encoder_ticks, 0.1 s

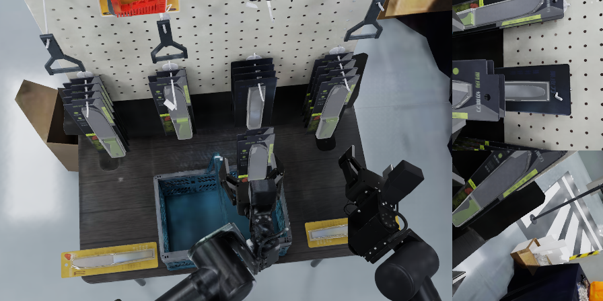R joints 6 -24 8 -119 -61 21 -53, 507 -285 294, 85 -25 -46, -43 -84 -33, 90. L joints -26 12 -61 -93 39 12 64, 532 -32 301, 97 2 -23, 2 -100 0, 91. Camera 137 57 1412, 35 -4 -94, -10 -99 0
2116,1770,2138,699,1356,2284,1447,90,1751,2180,1352,985,2493,2186,2771,91

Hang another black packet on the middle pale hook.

2116,1770,2138,699,1356,2284,1447,91,1748,2161,1348,1006,2494,2186,2772,91
